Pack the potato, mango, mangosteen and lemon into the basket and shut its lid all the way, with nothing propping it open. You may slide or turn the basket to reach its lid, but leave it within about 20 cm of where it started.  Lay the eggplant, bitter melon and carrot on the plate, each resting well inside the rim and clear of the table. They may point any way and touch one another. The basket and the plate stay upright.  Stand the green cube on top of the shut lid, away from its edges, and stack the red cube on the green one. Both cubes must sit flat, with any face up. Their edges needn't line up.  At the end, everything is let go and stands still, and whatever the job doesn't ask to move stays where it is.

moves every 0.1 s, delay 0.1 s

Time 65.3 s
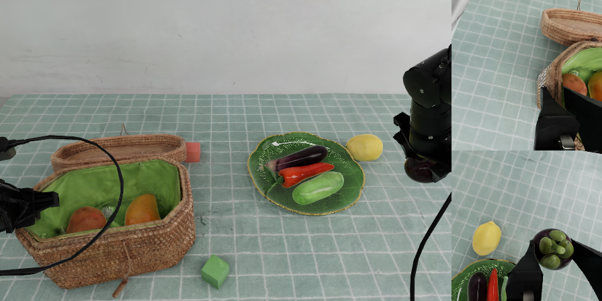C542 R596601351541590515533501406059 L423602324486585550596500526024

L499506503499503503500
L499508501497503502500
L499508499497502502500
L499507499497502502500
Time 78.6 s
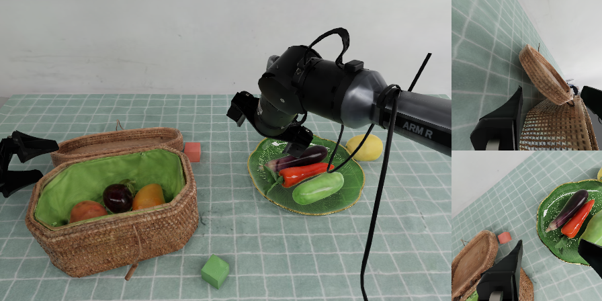C542 R522592363501583555583530454095 L415606360557546568561421503093

R543511510497517501500
R543512510496517500500
R543511511496517500500
R543512511496516500500
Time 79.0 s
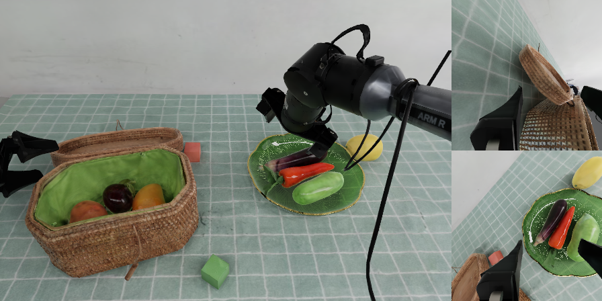C542 R536594367510585552572530438095 L415606360557546568561421503093

R542512512496516501500
R541511512497516501500
R540511512497517501500
R539512511496517501500
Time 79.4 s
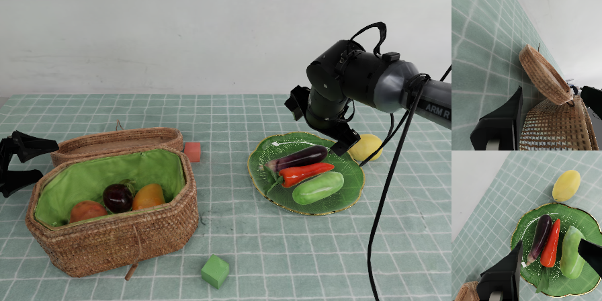C542 R550597372518587547560528425095 L415606360557546568561421503093

R540512511496517501500
R541512511496517501500
R539512510496516502500
R526509506497511502500
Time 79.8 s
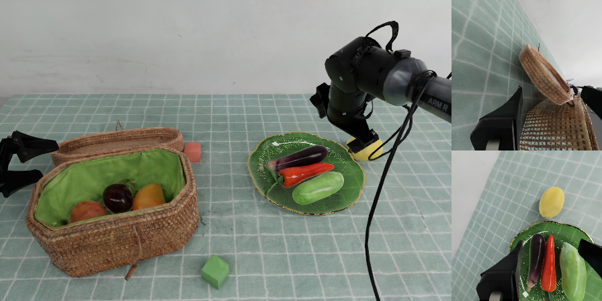C542 R563600376526588540544526414095 L415606360557546568561421503093

R521509505497510502500
R519508504497509502500
R519508504497509502500
R516508503497508502500
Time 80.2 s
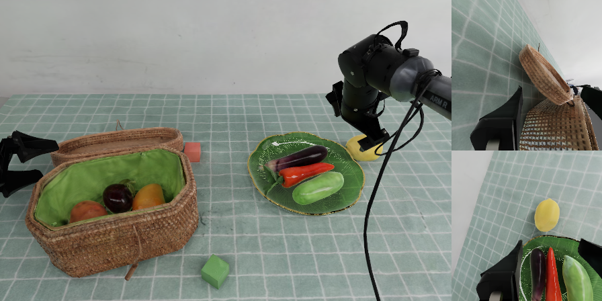C542 R572602379529588536534526410095 L415606360557546568561421503093

R513507502497507501500
R510506501497506501500
R508506500498505501500
R507505500498504502500
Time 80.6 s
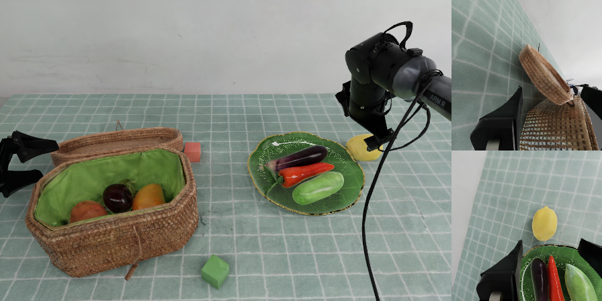C542 R577603381532589533527524407095 L415606360557546568561421503093

R507505501498504502500
R507506501498504501500
R507506500498504501500
R504505499498503501500
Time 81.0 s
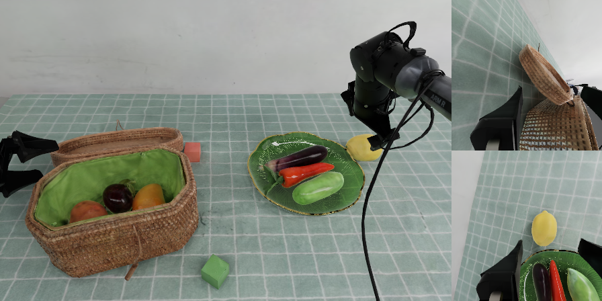C542 R579603382532589531523524406095 L415606360557546568561421503093

R502504499
R499504498
R498504498
R498504498
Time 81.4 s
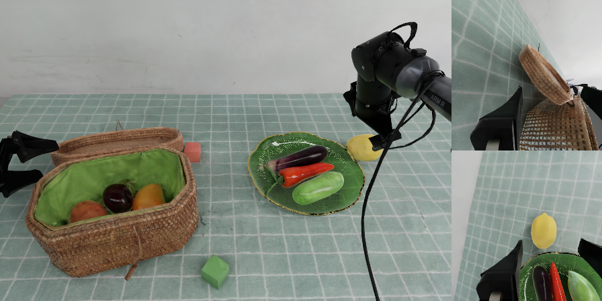C542 R581604382533590530522524405095 L415606360557546568561421503093

R498504498
R498503498
R499502499
hold
hold
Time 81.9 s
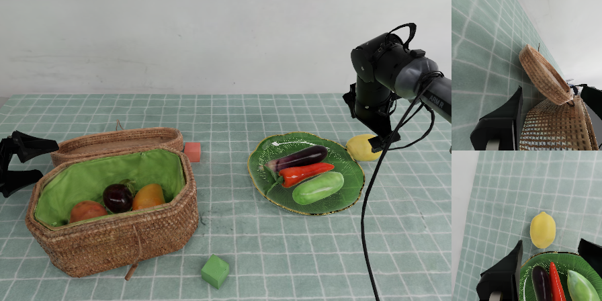C542 R580605381532590529521523405095 L415606360557546568561421503093

hold
R503508504498494498500
R507515507496489496500
R510522510495487495500
R511524512496487496500
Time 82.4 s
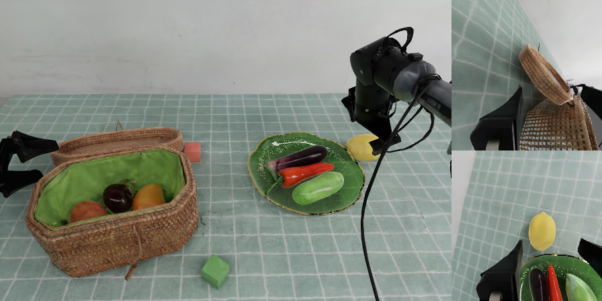C542 R581608381533591527526519405095 L415606360557546568561421503093

R509526512498490497500
R508526512500494499500
R506524510501497499500
R505523507
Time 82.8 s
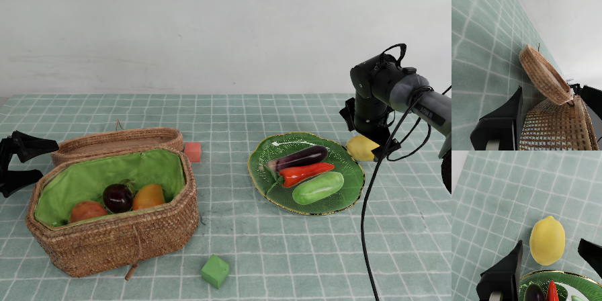C542 R584616385532591527534515407095 L415606360557546568561421503093

R504516504
R503508503
R503502502501498499491
R503500502501499499491
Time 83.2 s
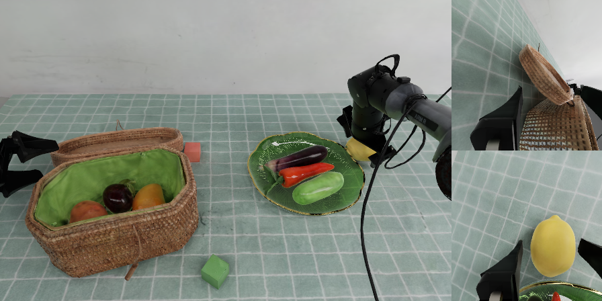C542 R584621385532591527535515408093 L415606360557546568561421503093

R503500502501499499482
R503500501501499499482
R503500501501499499482
R502499501500499499482
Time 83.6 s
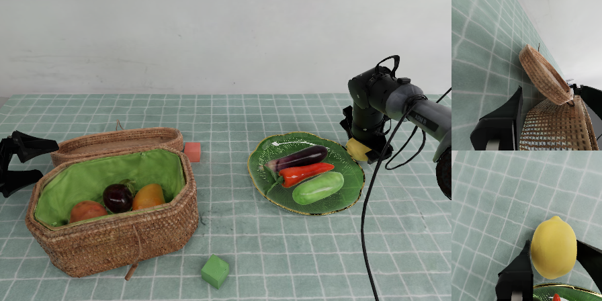C542 R585622386532591527536515408069 L415606360557546568561421503093

R501497501500500500482
R501497501500500500482
R500497500500500500482
R500498500500500500491
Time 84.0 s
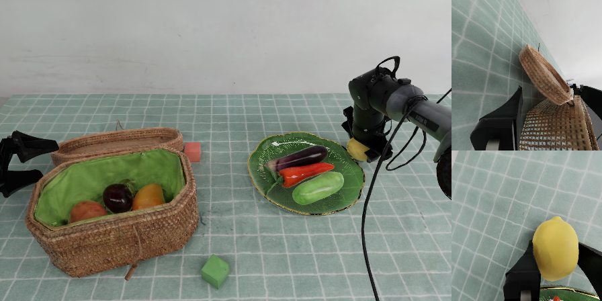C542 R585622386532591528536515408062 L415606360557546568561421503093

R499498500500500500491
R499488500501499500491
R499478500502499500490
R499469500503498501490
